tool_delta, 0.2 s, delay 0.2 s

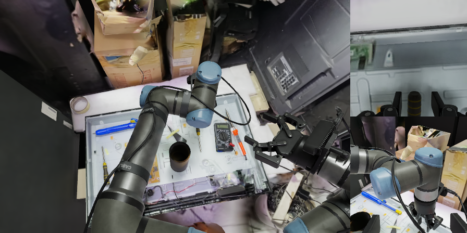R 214 548 222, -70 35 63, 67 0 74, 87. L 94 844 403, -2 100 6, 99 1 12, 41. Camera 921, 0 91 42, 100 0 0

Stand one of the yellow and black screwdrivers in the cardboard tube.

R500500500500500500501 L493500509500500501502
